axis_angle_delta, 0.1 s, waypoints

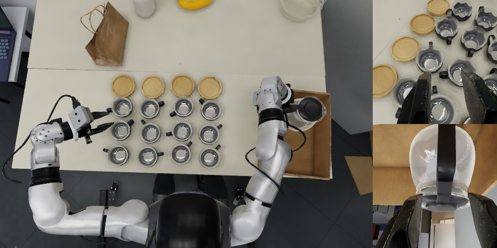R 353 -320 141, -7 -60 -80, 100 -8 -3, 40. L 274 248 212, 41 -72 -56, -87 -49 1, 26. Camera 142 1 896, 18 2 -98, 3 -100 -1

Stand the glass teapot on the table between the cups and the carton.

right position: 0.1 -1.9 -2.2; rotation: -0.49 -0.48 -0.73 3.7; gripper: 4.2
left position: 0.0 -0.1 0.1; rotation: -0.11 0.20 -0.97 0.7; gripper: 2.7
